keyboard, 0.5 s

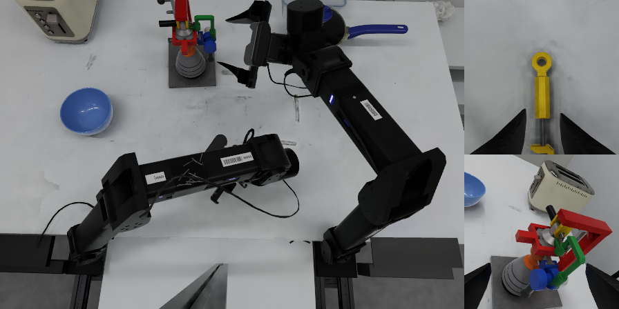R -4 550 438, -87 33 38, 20 -47 86, 87. L -16 725 202, -40 87 28, 56 -1 83, 27. Camera 769, 1 95 31, 100 -1 0

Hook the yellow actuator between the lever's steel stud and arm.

L> a15 f28 w9 x1
